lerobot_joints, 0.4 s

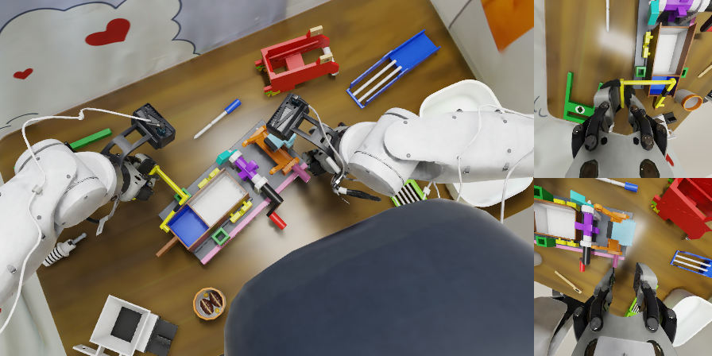R joints -23 -29 10 -128 -23 37 61, 367 -152 161, 40 20 -89, 51 -86 3, 33. L joints -7 -47 20 -94 9 -17 -46, 445 135 154, 12 -33 -94, -93 -36 0, 6. Camera 179 25 1030, 20 -9 -98, -42 -91 0
{"right_j1.pos": -23.0, "right_j2.pos": -29.4, "right_j3.pos": 9.9, "right_j4.pos": -127.7, "right_j5.pos": -23.0, "right_j6.pos": 37.3, "right_j7.pos": 61.1, "right_grip.pos": 28, "left_j1.pos": -6.8, "left_j2.pos": -46.7, "left_j3.pos": 19.7, "left_j4.pos": -94.1, "left_j5.pos": 9.3, "left_j6.pos": -17.3, "left_j7.pos": -46.0, "left_grip.pos": 5}

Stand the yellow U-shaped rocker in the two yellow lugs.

{"right_j1.pos": -17.3, "right_j2.pos": -25.2, "right_j3.pos": 15.1, "right_j4.pos": -124.8, "right_j5.pos": -17.2, "right_j6.pos": 20.4, "right_j7.pos": 62.7, "right_grip.pos": 28, "left_j1.pos": -0.4, "left_j2.pos": -44.4, "left_j3.pos": 15.6, "left_j4.pos": -98.4, "left_j5.pos": 14.2, "left_j6.pos": -14.5, "left_j7.pos": -35.4, "left_grip.pos": 0}
